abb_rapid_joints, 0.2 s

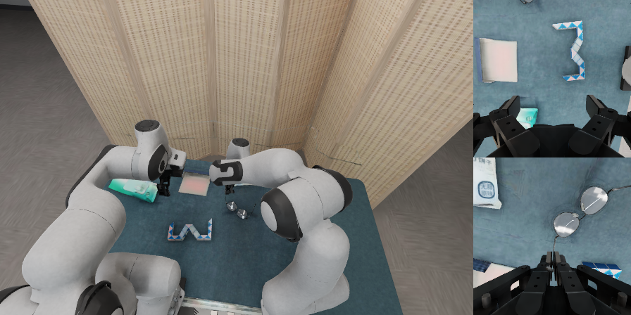R joints 17 13 12 -131 13 141 49, 440 29 125, -12 15 -98, -96 -26 8, 3. L joints 0 -40 0 -153 0 113 45, 336 248 314, 0 -1 -100, -100 -1 0, 85. Camera -130 -36 1113, 62 3 -78, 9 -100 3
T_ROB_R: MoveAbsJ [17.3,12.8,11.9,-131.3,13.3,141.2,48.7], vmax, fine, tool0;
T_ROB_R: g_MoveTo 3.3;
T_ROB_L: MoveAbsJ [-0.3,-39.7,0.1,-152.7,-0.5,113.0,44.6], vmax, fine, tool0;
T_ROB_L: g_MoveTo 85.0;

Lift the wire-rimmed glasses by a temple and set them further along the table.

T_ROB_R: MoveAbsJ [18.7,17.1,12.2,-126.2,12.1,139.8,51.1], vmax, fine, tool0;
T_ROB_R: g_MoveTo 0.1;
